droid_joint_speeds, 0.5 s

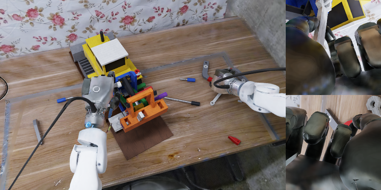R joints -63 -61 -8 -106 -96 21 17, 556 -416 60, 31 -39 -87, -79 -61 -1, 0, tips 56 -152 232, 55 -158 235, 48 -134 149, 70 -130 139, 78 -143 115. L joints 54 38 38 -127 67 31 -9, 556 39 238, 62 -38 -68, 77 15 62, 10, tips -21 146 234, -23 164 234, -7 147 143, 14 148 139, 24 161 123. Camera 64 92 893, 54 -16 -83, -29 -96 0

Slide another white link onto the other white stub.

[0.00, 0.00, 0.00, 0.00, 0.00, 0.00, 0.00, 1.00, 0.000, 0.000, 0.000, 0.000, 0.000, 0.000, 0.000, 0.000, 0.000, 0.000, 0.000, 0.000, 0.000, 0.000, 0.000, 0.08, -0.02, 0.09, 0.21, 0.18, -0.03, 0.52, 1.00, 0.000, 0.000, 0.000, 0.000, 0.000, 0.000, 0.000, 0.000, 0.000, 0.000, 0.000, 0.000, 0.000, 0.000, 0.000]
